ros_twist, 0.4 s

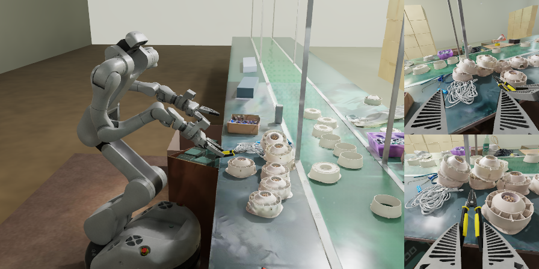R 449 79 60, 72 34 -60, 37 -92 -7, 49. L 346 254 180, 94 -5 -35, -10 -99 -12, 119. Camera 970 -1673 824, -32 88 -34, 94 34 0

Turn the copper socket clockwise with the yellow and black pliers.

right_twist: {linear: {x: 0.000, y: -0.004, z: 0.086}, angular: {x: 0.62, y: -0.24, z: -0.16}}
right_gripper: {position: 0.037}
left_twist: {linear: {x: 0.041, y: -0.052, z: -0.014}, angular: {x: 0.48, y: -0.18, z: -0.45}}
left_gripper: {position: 0.109}
